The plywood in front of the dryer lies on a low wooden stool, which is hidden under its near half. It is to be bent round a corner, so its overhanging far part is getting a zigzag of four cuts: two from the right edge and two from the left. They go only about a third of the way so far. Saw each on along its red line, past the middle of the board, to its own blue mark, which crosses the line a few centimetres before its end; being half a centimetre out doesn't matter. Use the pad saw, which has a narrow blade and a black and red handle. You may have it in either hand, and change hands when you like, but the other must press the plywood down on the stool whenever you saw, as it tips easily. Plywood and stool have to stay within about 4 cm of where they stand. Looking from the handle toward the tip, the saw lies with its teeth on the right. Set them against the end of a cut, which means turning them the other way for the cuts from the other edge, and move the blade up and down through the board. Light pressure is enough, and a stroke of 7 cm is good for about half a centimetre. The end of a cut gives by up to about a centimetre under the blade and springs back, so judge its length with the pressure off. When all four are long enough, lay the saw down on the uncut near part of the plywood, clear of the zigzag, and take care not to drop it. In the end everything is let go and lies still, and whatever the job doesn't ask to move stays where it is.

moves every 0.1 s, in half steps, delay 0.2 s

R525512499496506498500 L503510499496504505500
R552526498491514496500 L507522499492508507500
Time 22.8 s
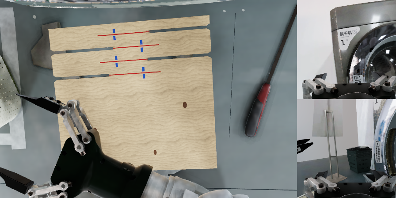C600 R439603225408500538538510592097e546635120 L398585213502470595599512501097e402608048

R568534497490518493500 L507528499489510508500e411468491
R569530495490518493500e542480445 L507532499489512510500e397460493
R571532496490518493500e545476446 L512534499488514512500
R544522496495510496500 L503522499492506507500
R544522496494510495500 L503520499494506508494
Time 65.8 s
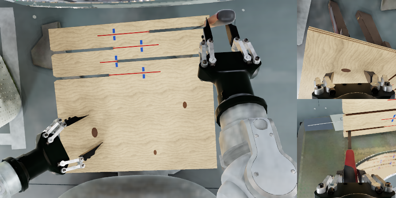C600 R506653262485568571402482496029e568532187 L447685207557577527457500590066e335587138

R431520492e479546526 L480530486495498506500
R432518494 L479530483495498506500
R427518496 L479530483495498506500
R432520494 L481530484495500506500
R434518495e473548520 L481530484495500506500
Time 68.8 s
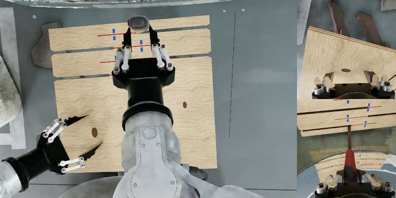C600 R476644260485569571402483496029e562544194 L447685207557577527457500590066e335587138

R501456498 L480528486495500506500
R489532499 L479530483495498506500
R484580492 L478530485495498506500
R486556496 L481528484495498506500
R486554498 L481528484495500506500
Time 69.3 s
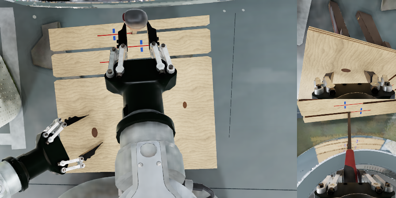C600 R477633260485568572402482496029e566538190 L447685207557577527457500590066e335587138

R485562499 L481530484495500506500
R485578495 L480530486497500507500
R488554497 L478528485495498506500
R486554498 L479528483495498506500
R483562499 L481530484495498506500
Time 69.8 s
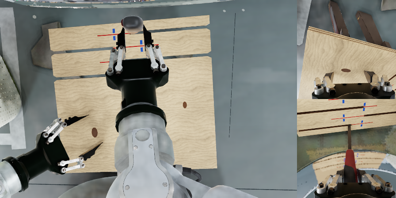C600 R473648259485568571402482496029e559547195 L447685207557577527457500590066e335587138

R483578494e477566511 L481530484495500506500
R487554498e487552505 L481528484495500506500
R500476500 L480528486497500507500
R507406503 L478530485497498507500
R511374505 L479530483495498506500
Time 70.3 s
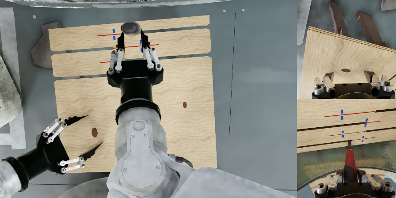C600 R470661259485569571402482496029e555557198 L447685207557577527457500590066e335587138

R513378500 L481530484495498506500
R513378500 L481530484495500506500
R511376501 L481530484495500506500
R500454500 L481530484495498506500
R487530498 L479530483495498506500
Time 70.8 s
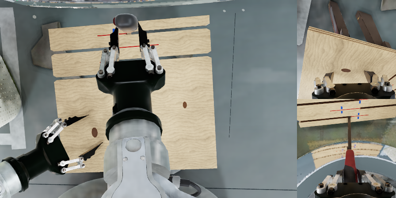C600 R474632259485569571402483496029e563541193 L447685207557577527457500590066e335587138

R484580492 L479528483495498506500
R488556497 L481528484495500506500
R487554498 L481530484495500506500
R485564499 L480530486495500506500
R483580494 L480528486495498506500
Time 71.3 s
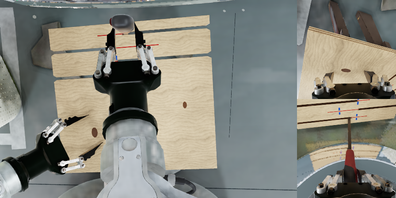C600 R471638260485568571402482496029e561544194 L447685207557577527457500590066e335587138

R486556496 L479528483497498507500
R486552498 L479530483497498507500
R485562499 L481530484495500506500
R483578494e473560510 L481530484495500506500
R488556497e482548505 L480530486495500506500
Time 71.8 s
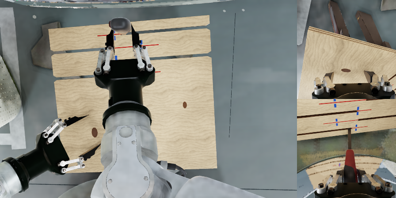C600 R468653259484568572402482496029e555552198 L447685207557577528457500590066e335587138

R500474500 L481530484495500506500
R507406503 L481530484495498506500
R509372504 L479528483495498506500
R512378499 L479528483495498506500
R513378500 L481530484495500506500
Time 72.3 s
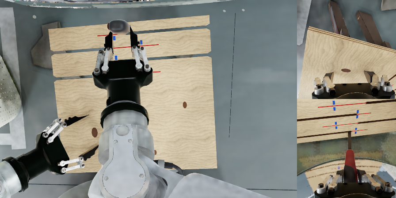C600 R467650259485569571402483496029e555552197 L447685207557577527457500590066e335587138

R513378502 L481530484495500506500
R499452502 L480528486495500506500
R487530500 L480528486495498506500
R484580492 L478530485497498507500
R489556495 L479530483497498507500
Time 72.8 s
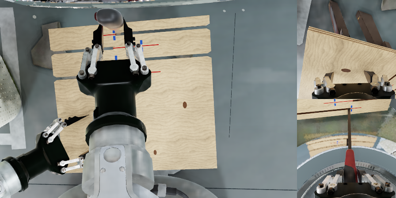C600 R469629260484568572402482496029e562540193 L447685207558577527457500590066e335587138

R488554497 L481528484495500506500
R487564498 L481530484494500508500
R487580494 L480530486494500508500
R492554498 L481528484495498506500
R492554498 L479528483495498506500
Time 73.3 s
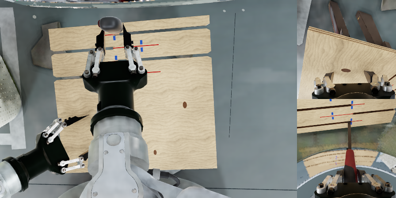C600 R466645259484568571402482496029e556549197 L447685207557577527457500590066e335587138

R489562499 L481530484495500506500
R487580494 L481530484495500506500
R490554498 L480528486495498506500
R504476500 L479528483495498506500
R514408502 L481530484497500507500
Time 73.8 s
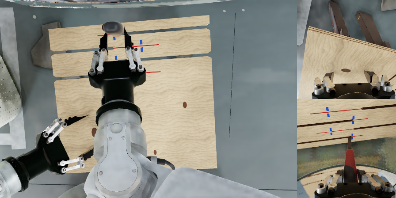C600 R463660259485568571402482496029e551557199 L447685207557577527457500590066e335587138

R520374505 L481528484497500507500
R520378500 L481528484495498506500
R539388501 L479530483495498506500
R557394505 L479530483495500506500
R545438503 L481528484495500506500
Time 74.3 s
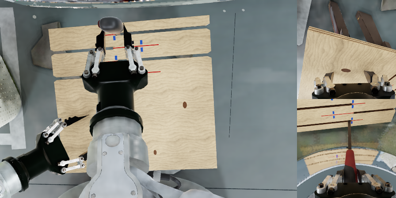C600 R467638259485569571402483496029e558546196 L447685207557577527457500590066e335587138

R517478501 L481530484495498506500
R500502496 L478530485495498506500
L479528483495498506500
L481528484495500506500
L481530484495500506500
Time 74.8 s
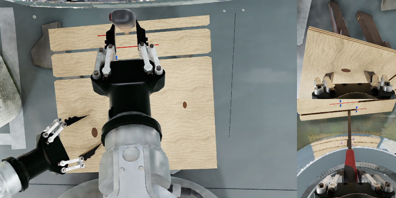C600 R474628260485568571402482496029e566539190 L447685207557577527457500590066e335587138

L480530486495500506500
L480528486495498506500
L479528483497498507500
L479528483497498507500
L481530484495500506500
L481530484495500506500
L480530486495500506500
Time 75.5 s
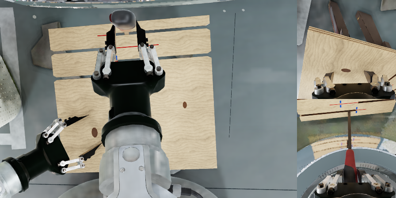C600 R474628260485568571402482496029e566540190 L447685207557577528457500590066e335587138

L481530484495500506500
L481530484495498506500
L479528483495498506500
L479528483495498506500
R508472502 L481530484495500506500
R515442501 L481530484495500506500
R512448503 L480528486495500506500
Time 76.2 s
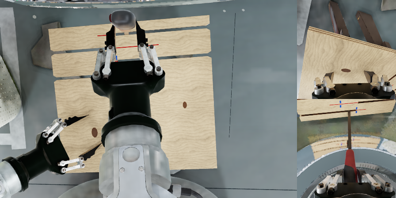C600 R474627259485569571402482496029e567539190 L447685207557577527457500590066e335587138

R514442504 L484502488495498506500
R520430500 L487474490497498507500
R513432502504496500490 L493446497497502505500
R503466495503490499490 L507424508501506498500
R499488488500486500490 L506424512503506499500
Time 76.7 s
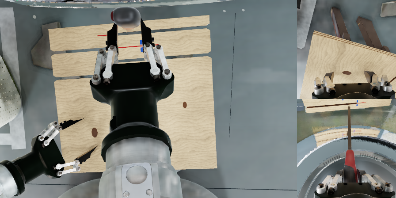C600 R477613259484569571402483495029e572533184 L445683206554580525457501590065e334585137

R499490488503482499490 L498430513502506501500
R496496485503478499490 L498426514503510499500
R496502480501478498490 L491426518503510499500
R498500481501478498490 L491428518503510499500
R494500480503476499490 L496428518503510499500
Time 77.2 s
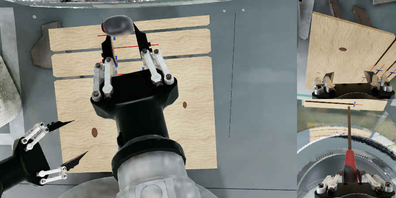C600 R476609256475568569403484480029e578532179 L445666208556579523462500592065e331578137

R496500480504476497490 L494430517502510501500
R497502479502476496490 L497428516502510501500
R496498480503476499490 L500426518503508499500
R495498482503476499490 L503428517503508499500
R498500481501476498490e516494476 L504428515503508499500
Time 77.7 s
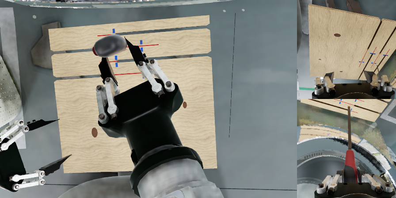C600 R474609250460567563411487457029e584532172 L444646212559579518471499596065e330571139

R495500482501476498490 L508428517503508499500e500472522
R498500486504476497490 L510428516502508501500e502470528
R497502483504476497490 L513432515502510501500
R497500483503476499490 L517432515500510500500
R497500483501476498490 L516432517500508500500
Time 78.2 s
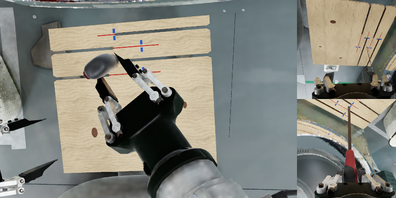C600 R471609245447566553423489436029e588532167 L445628215560578515479498598065e330566143

R498500486501478498490 L517430519503506499500
R495498487503476499490 L518430517503506499500
R496500485503476499490 L519430516503508499500e511462534
R498500486504478497490 L521428517503508499500e512454535
R497500483502476496490 L517434515502506501500
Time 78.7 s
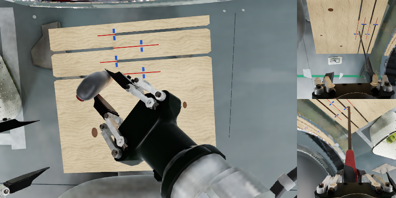C600 R469609239437566540440492420029e590532164 L450611218562578511486497599065e333562151

R494498484501476498490 L518436513500506500500
R492498483504472497490 L517438515500506500500
R490498480504470497490 L515446516500506500500
R493498486503478499490 L508464511
R492498485503474499490 L504486506e505468504
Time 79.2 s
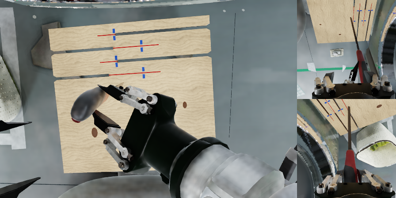C600 R468609233430567526461495408029e589531164 L455593221563577508492496600065e336552158

R491500478504468497490 Le499468497
R494500488504480497490 L497506501
R494498490501484498490 L497504501
R492498485501480498490
R494498488503480499490 Le500472496
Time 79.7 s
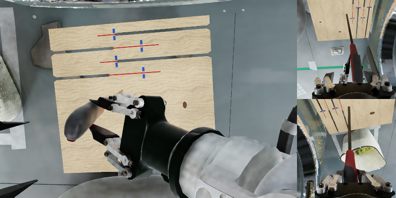C600 R466609229427568511482497402029e587529167 L456590222563577507493496600065e337546160

R494500490503484499490 Le501464494
R494500490501484498490e482484514 L496502503
R493500486501482498490
R495500491503484499490
R497500496501492498490 Le501470494
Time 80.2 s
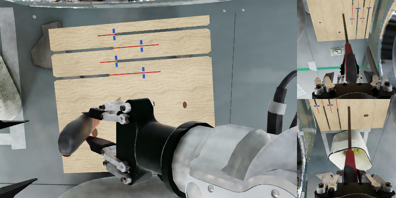C600 R464609225427568500499499400029e584527171 L456590222563578507493496600065e337542159

Le500472496
hold
hold
hold
hold
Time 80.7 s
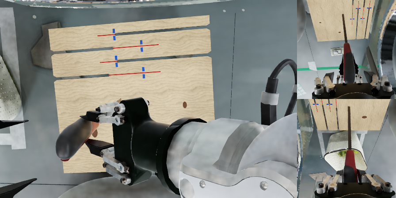C600 R464609224428569497504500400029e582526172 L456590222563578507493496600065e337540158

hold
hold
hold
hold
L513512502500500500495
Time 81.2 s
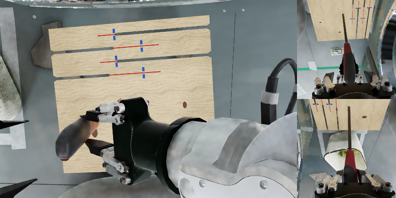C600 R464609224428569497504500400029e582526172 L456590222563578507493496600065e337539159

L527526504501500503495
L533532500498502504492
L528528498499502502495e518478522
L522522501e516470514
L508514502
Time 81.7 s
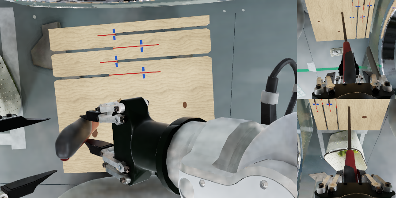C600 R464609224428569497504500400029e582526172 L461594223562578507494496600059e339539162

L510512498
L511510501499500502500
L512512497e515472511
L511512501e514466507
L507512503
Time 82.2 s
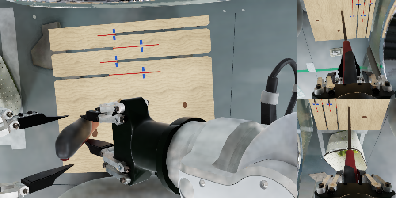C600 R464609224428569497504499400029e582526172 L464598223562578507494496600057e342535165

L508514502
L504508500
L501504498499500502460e508480502
L501502498499500502460e506478501
L500500500500500500460
